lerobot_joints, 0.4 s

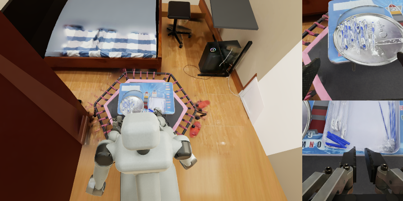R joints -67 74 3 106 46 -42 46, 466 -121 100, 63 -1 -78, -5 -100 -2, 17. L joints 91 -70 -24 -115 -16 25 -5, 424 211 143, 81 -10 -57, -13 -99 -1, 100. Camera -175 -33 1535, 47 -3 -88, -6 -100 0
{"right_j1.pos": -67.4, "right_j2.pos": 73.9, "right_j3.pos": 3.1, "right_j4.pos": 106.4, "right_j5.pos": 45.9, "right_j6.pos": -41.5, "right_j7.pos": 46.1, "right_grip.pos": 16, "left_j1.pos": 91.1, "left_j2.pos": -70.2, "left_j3.pos": -23.6, "left_j4.pos": -115.2, "left_j5.pos": -16.3, "left_j6.pos": 25.3, "left_j7.pos": -5.4, "left_grip.pos": 100}

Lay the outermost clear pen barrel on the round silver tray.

{"right_j1.pos": -57.2, "right_j2.pos": 78.3, "right_j3.pos": -2.2, "right_j4.pos": 97.0, "right_j5.pos": 56.9, "right_j6.pos": -41.6, "right_j7.pos": 58.1, "right_grip.pos": 16, "left_j1.pos": 91.1, "left_j2.pos": -70.2, "left_j3.pos": -23.6, "left_j4.pos": -115.2, "left_j5.pos": -16.3, "left_j6.pos": 25.3, "left_j7.pos": -5.4, "left_grip.pos": 100}
